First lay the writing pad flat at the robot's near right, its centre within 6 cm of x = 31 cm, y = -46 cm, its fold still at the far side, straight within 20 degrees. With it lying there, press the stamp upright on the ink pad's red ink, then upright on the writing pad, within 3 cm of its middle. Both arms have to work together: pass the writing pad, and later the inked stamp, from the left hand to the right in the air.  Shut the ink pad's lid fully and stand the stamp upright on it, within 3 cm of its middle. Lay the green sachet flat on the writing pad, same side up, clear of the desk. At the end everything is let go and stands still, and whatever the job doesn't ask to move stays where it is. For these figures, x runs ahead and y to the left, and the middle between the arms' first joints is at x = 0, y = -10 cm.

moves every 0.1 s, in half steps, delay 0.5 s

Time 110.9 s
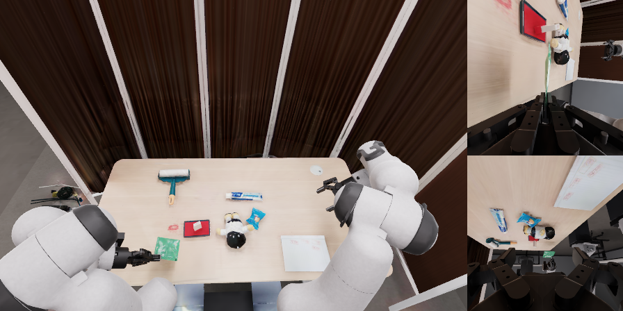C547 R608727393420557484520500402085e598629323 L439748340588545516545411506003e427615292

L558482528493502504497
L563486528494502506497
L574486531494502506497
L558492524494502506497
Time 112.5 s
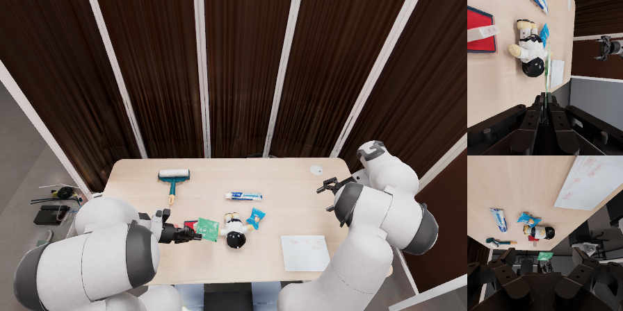C547 R608727393420557484520500402085e598629323 L481739356589545508545411502003e448612287

L570498512496506505497
L576498518496506505497
L587498521496506505497
L572498520495504503497
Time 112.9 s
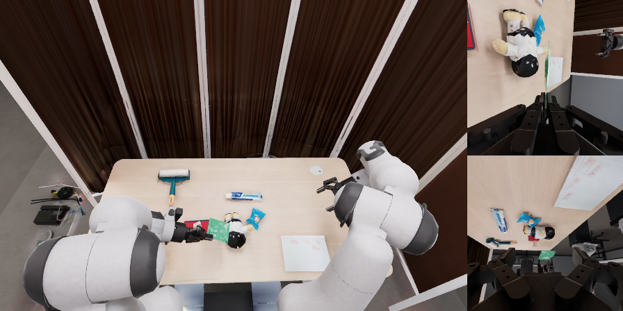C547 R608727393420557484520500402085e598629323 L492739356589546505546411501003e450612287

L577502517495506503497
L583506519496506500497
L594508519496506500497
L578510519493504500497
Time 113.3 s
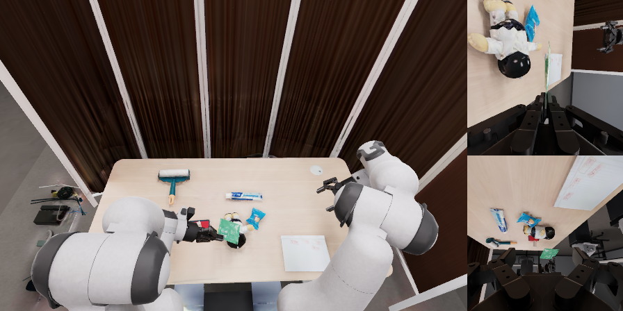C547 R608727393420557484520500402085e598629323 L501739356588547502547412499003e453612287

L584514516493506500497
L586516517493506500497
L598518517493506500497
L582514517493504500497
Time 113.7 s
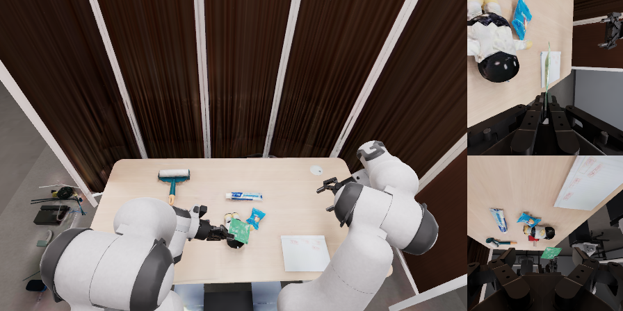C547 R608727393420557484520500402085e598629323 L512738356587549499549413496003e455612287

L587516514494502497497
L591520514494500497497
L599524511495500499497
L582520510
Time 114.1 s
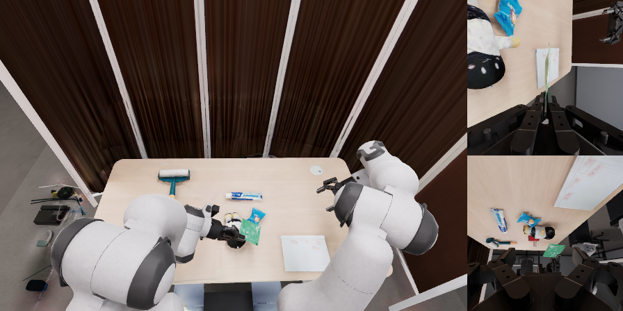C547 R608727393420557484520500402085e598629323 L524739356586550495550414494003e455613291

L587524509
L588526508
L597532508e517538588
L581526508e514534575
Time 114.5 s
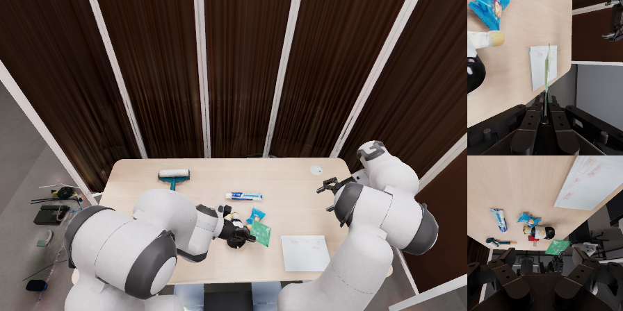C547 R608727393420557484520500402085e598629323 L534741355586551493550414494003e455614296

L583532507
L584536509
L591542509
L574536512
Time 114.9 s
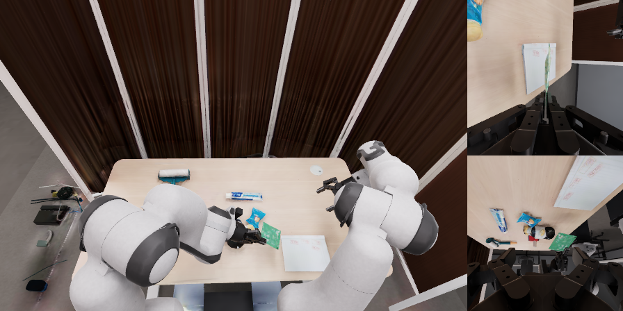C547 R608727393420557484520500402085e598629323 L545743354586551492551414495003e457616303

L579540509
L584542509
L595544507
L578538510
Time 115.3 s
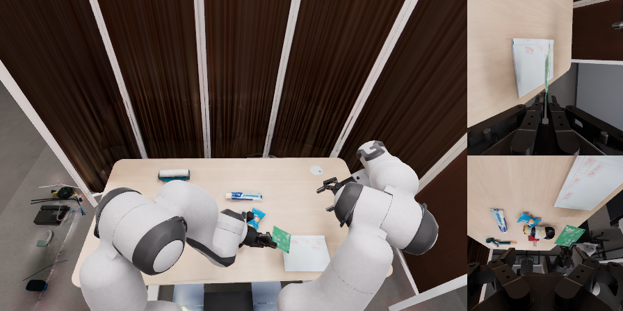C547 R608727393420557484520500402085e598629323 L556746351586551492551414495003e459619310

L581540511
L578542514
L576540515
L574538515
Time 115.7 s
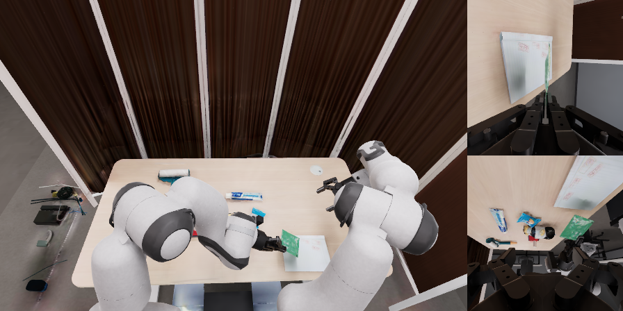C547 R608727393420557484520500402085e598629323 L566750349586551491550414495003e463624317

L557534518
L549530520
L541526522
L538524524
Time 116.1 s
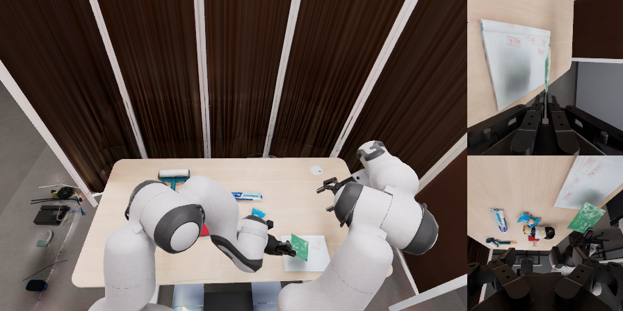C547 R608727393420557484520500402085e598629323 L576754346586550491550414495003e468630323

L536522523
L534520522
L533520520
L533520520
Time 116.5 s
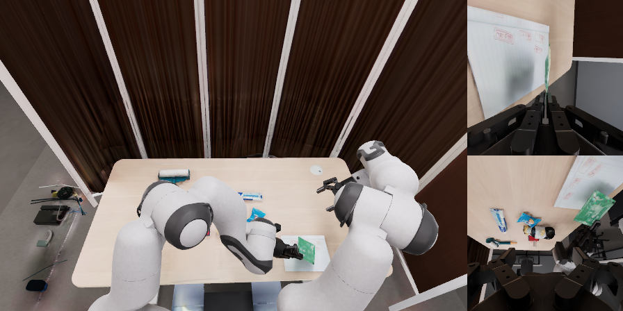C547 R608727393420557484520500402085e598629323 L583757345586550490550414495003e472634327

L531520521
L525520523
L521518525
L515516526
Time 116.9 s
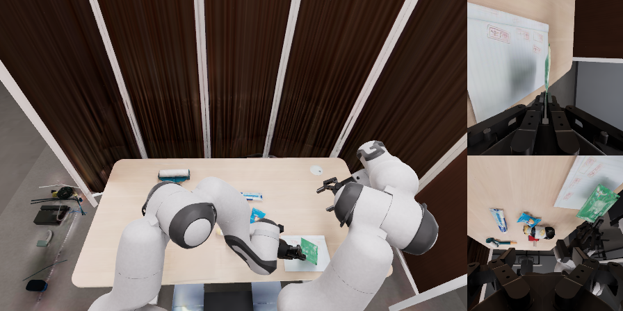C547 R608727393420557484520500402085e598629323 L587759344586550490550413495003e474637328

L513514527
L512512525
L514512524
L512512521
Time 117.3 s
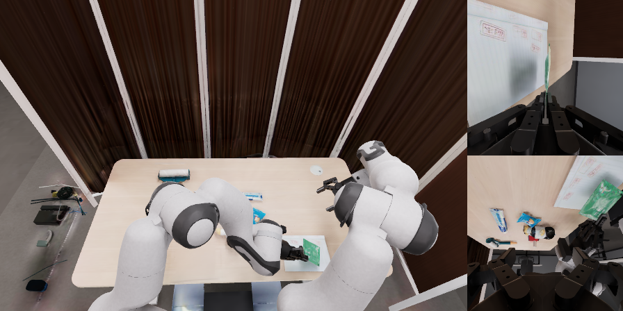C547 R608727393420557484520500402085e598629323 L589759343586550490550413495003e476638329

L511510515
L506506506
L503502501
hold
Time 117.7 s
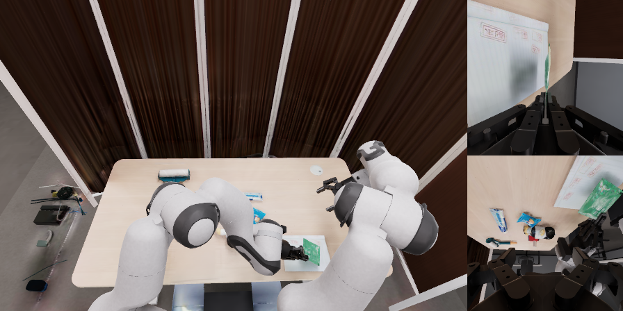C547 R608727393420557484520500402085e598629323 L589760345586550491550413495003e476639329

L499494498
L497494499
L497494499
L497494499
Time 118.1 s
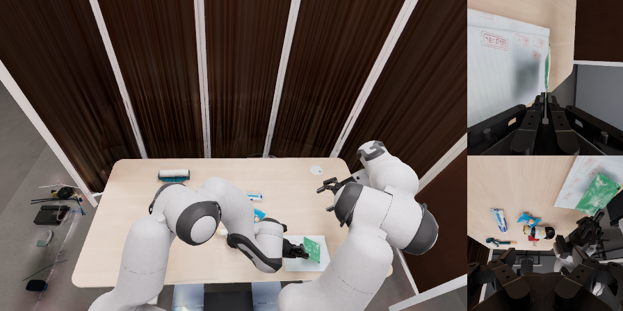C547 R608727393420557484520500402085e598629323 L591762347586550492549413496003e477641331

L497494499
L497494499
L497494499
L497494499
L496496498
L496498498
L495500496
L495500496
L497502495
L498500497
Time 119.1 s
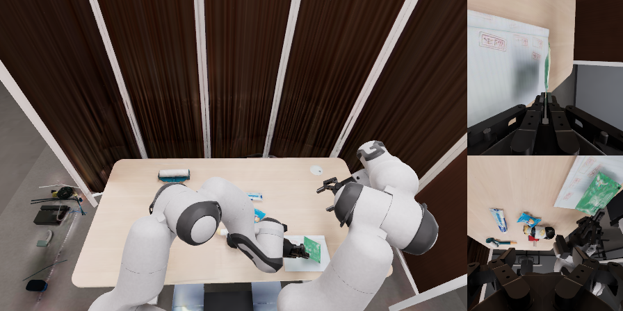C547 R608727393420557484520500402085e598629323 L591761347586550492549413495003e477641331

hold
hold
hold
hold
hold
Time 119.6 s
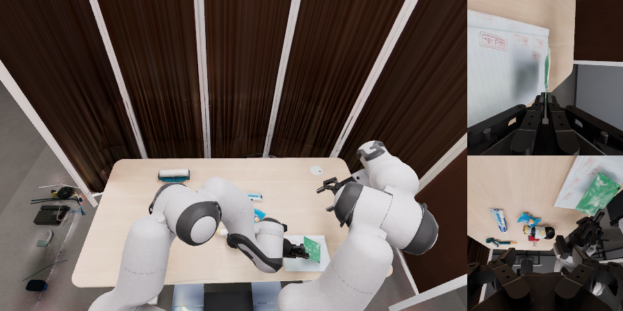C547 R608727393420557484520500402085e598629323 L591762347586550492550413495003e477641331

hold
L500512500
L500524500
L500532500
L503538501
L504538500
L507540500
L511536503501500495529
L512534505501500495529
L513532506504500495529
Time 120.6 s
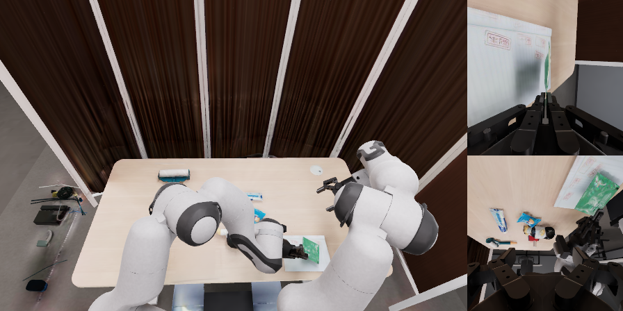C547 R608727393420557484520500402085e598629323 L590763347586551492551414496003e477641331

L514530508504502495518
L499526510504502495506
L484520512
L468518512504502495500
